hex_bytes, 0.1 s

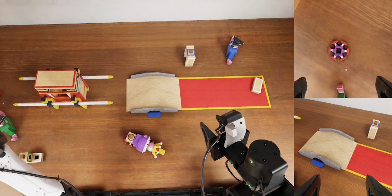R 184 578 151, -37 43 82, 91 0 42, 51. L -594 632 307, -22 93 30, 85 3 52, 76. Camera 793, 0 93 36, 100 0 0

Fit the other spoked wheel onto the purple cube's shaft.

8008008008008008007417B68039037DA7867FD2B9
